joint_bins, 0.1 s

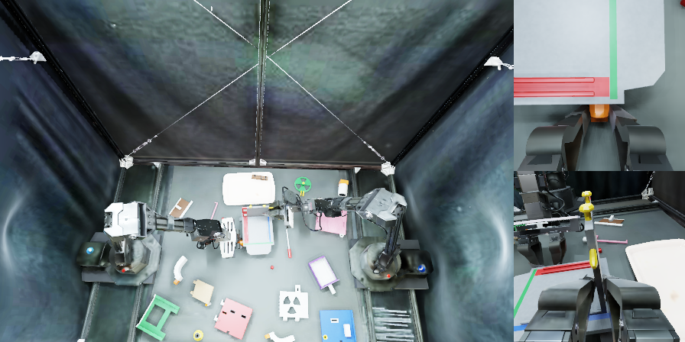R joints -41 20 43 -54 -53 31, 180 -36 84, -4 94 -33, 99 0 -12, 7. L joints 12 14 32 171 -26 15, 69 62 14, 0 -32 -95, -100 -7 3, 18. Camera -212 12 1254, 44 -1 -90, 2 -100 2

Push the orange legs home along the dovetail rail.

128 128 128 128 128 128 0 128 130 125 128 127 127 48
